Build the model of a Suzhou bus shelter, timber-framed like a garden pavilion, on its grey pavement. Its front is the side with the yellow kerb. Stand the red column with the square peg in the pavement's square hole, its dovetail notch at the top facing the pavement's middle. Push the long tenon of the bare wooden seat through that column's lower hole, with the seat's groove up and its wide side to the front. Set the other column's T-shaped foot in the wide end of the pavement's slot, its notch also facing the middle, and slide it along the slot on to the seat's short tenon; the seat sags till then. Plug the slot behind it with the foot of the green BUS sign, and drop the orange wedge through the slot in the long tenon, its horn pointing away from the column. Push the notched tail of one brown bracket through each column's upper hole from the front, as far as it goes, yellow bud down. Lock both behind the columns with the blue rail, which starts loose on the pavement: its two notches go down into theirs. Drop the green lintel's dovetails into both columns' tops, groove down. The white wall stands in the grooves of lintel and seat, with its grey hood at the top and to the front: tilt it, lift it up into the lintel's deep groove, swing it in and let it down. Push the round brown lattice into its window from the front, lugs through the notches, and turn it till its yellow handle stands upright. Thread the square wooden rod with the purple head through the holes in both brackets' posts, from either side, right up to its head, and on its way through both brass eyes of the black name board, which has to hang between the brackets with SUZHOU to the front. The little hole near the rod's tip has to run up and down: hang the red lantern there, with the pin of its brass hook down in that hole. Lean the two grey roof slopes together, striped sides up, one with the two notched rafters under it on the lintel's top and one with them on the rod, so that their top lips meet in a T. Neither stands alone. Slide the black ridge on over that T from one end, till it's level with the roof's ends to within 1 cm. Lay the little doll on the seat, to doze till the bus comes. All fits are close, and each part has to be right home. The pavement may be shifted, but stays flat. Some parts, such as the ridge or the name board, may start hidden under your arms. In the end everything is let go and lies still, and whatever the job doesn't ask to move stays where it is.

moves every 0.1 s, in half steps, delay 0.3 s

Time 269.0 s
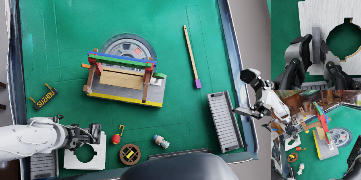C581 R565702284406500535534527590120e645657199 L452777249539592500498501400012e400647232

L559446560535496512490e506486501
L563444573539494510490e509494508
L564442577540496502490
L565444575541502499490
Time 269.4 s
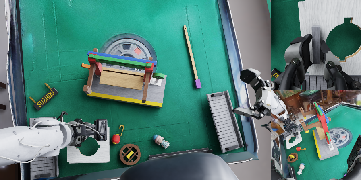C581 R565702284406500535534527590120e645657199 L458767258529594518502518402012e401641231

L557444572545508495490
L558444568546512491490
L547452558544514491490
L540454553544516493490e503516509
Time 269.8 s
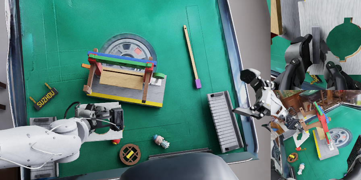C581 R565702284406500535534527590120e645657199 L470755276529583547502549413012e404641234

L531460544541518495490e501518506
L528462541540516492490
L519470531533514495490
L515476523529512499490
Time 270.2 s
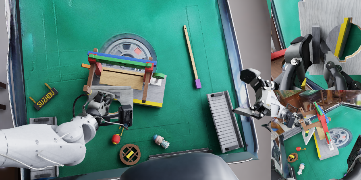C581 R565702284406500535534527590120e645657199 L479744288541562568497575434012e406642237

L515476523527510498490
L515476521525510498490e490526498
L510480524516506499490e482524489
L505484531508502499490
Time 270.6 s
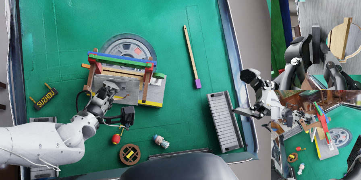C581 R565702284406500535534527590120e645657199 L483738293549543576495588453012e407645238

L505488521
L501494508
L502496502
L502496502
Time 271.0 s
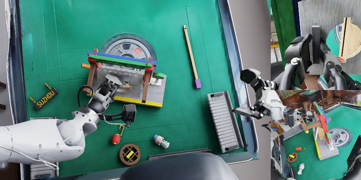C581 R565702284406500535534527590120e645657199 L485735298551537577494592460012e406648238

L502496502
L502496502
L502496502
L500498502
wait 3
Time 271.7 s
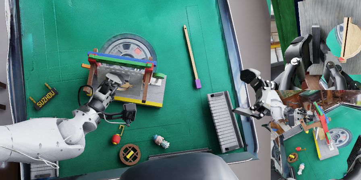C581 R565702284406500535534527590120e645657199 L485735298552537577493592460012e406648238

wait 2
L501498508
L501498516e491510494
L502498512e489512492
L500500510
L502502511
L502500512
L503500505502498498490
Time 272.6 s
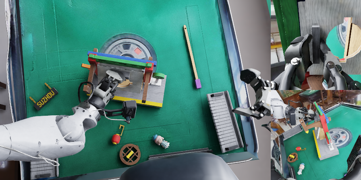C581 R565702284406500535534527590120e645657199 L486734300552537577493592461012e405649238

L502498500507498497490
L502498498509500497490
L500502500508500499490e491522494
L500504500508500499490e489526492
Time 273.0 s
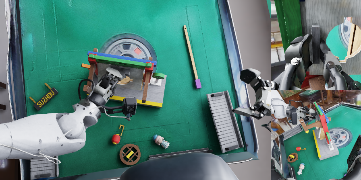C581 R565702284406500535534527590120e645657199 L486733302552534579495593463012e405650238

L498502502507498497490
L498502502509498497490
L500502502508500499490
L500506498508500499490e489530492
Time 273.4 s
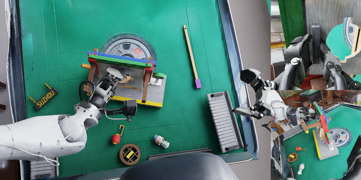C581 R565702284406500535534527590120e645657199 L486732303552527581495595471012e404654237

L500502500509498497490e486534488
L496506499
hold
hold
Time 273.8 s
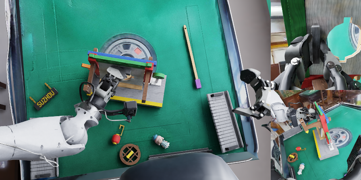C581 R565702284406500535534527590120e645657199 L486732303552522582496597476012e404657237

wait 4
L500498500504500501490
L500498502506500499490
L502502500506502499490
L502504500508502499490e490530488
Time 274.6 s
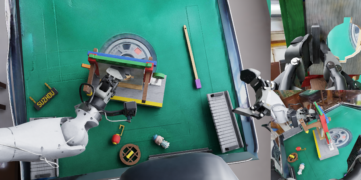C581 R565702284406500535534527590120e645657199 L486732303552521583497597478012e403660236

L502504500508500499490e488534484
L498504502506498499490
L500502500506500499490
L500500500509500497490
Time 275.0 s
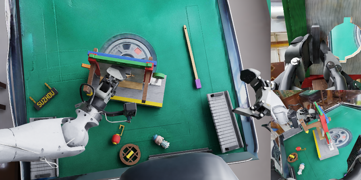C581 R565702284406500535534527590120e645657199 L486732304553515584497599484012e402663236

L502502500509500497490e494532489
L504504501508500499490e492536485
L500506500510500500490
L500506500511500498490
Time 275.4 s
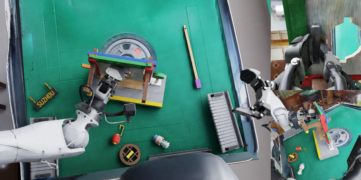C581 R565702284406500535534527590120e645657199 L486732304553508585499600491012e402668234

L502506500506500499490
L504506501e494522487
L504502501502500498490e491524482
L498504500
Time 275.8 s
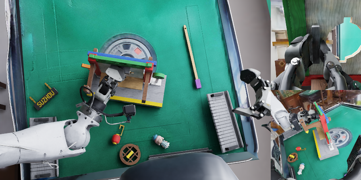C581 R565702284406500535534527590120e645657199 L486733304552503585499600497012e401673233

L500504500504500499490
hold
L502504500504500501490
L504502501e494522485
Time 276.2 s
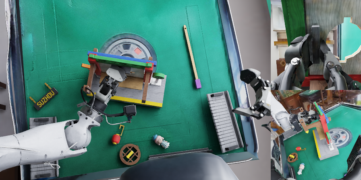C581 R565702284406500535534527590120e645657199 L486733304552501585500600499012e401676231

L504504499e491522480
L498504498
L500504498
L502504500
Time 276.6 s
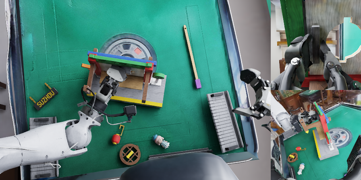C581 R565702284406500535534527590120e645657199 L486733304552499585500600501012e400679230

hold
Le497506493
Le497506493
hold
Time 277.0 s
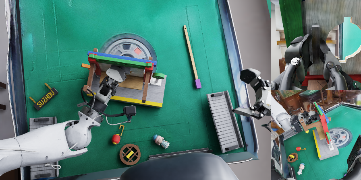C581 R565702284406500535534527590120e645657199 L486734304552499585500600501012e400680229

hold
hold
L500502500500500500518
L500502500500500500518
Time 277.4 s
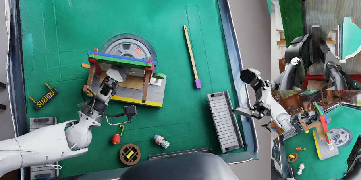C581 R565702284406500535534527590120e645657199 L486734304552499585500600501012e400680228

L500502498498500500514
hold
hold
hold
hold
